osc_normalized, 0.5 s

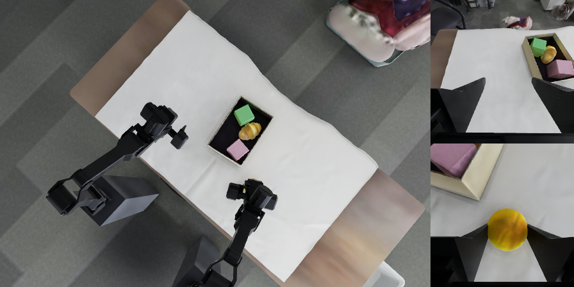R 434 -152 40, 44 23 -87, 46 -89 0, 56. L 419 229 184, 65 0 -76, 0 -100 0, 85. Camera 347 -40 1464, 8 8 -99, 68 -74 0

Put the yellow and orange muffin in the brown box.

[0.107, 0.209, 0.484, -0.015, 0.016, 0.126, 0.64, 0.000, 0.000, 0.000, 0.000, 0.000, 0.000, -0.98]
